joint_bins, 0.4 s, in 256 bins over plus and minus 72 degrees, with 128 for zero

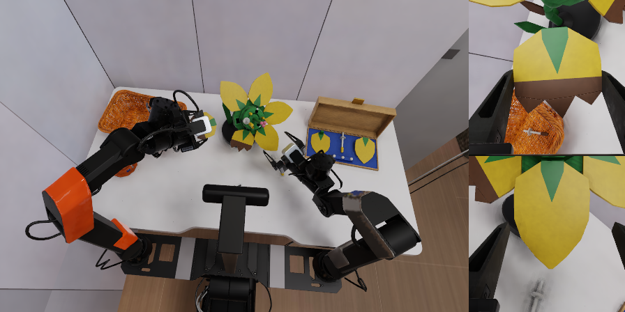R joints 29 90 -24 -60 10 -22, 330 -115 161, 76 63 -15, 64 -70 32, 88. L joints -37 86 -87 34 3 44, 309 118 257, 66 -45 -60, -75 -36 -55, 74. Camera -106 -4 889, 46 2 -89, 8 -100 1

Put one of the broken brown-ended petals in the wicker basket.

130 129 127 128 126 128 234 160 134 121 147 121 104 158
